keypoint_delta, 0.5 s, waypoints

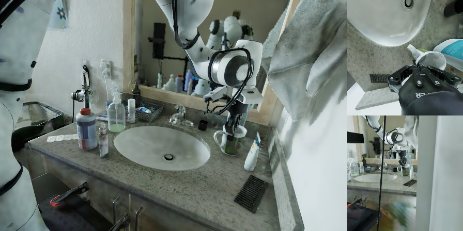R 255 323 605, 7 100 5, 57 -8 82, 5. Camera 409, 4 39 92, 100 -10 0

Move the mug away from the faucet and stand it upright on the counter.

R495479501503499502498501493
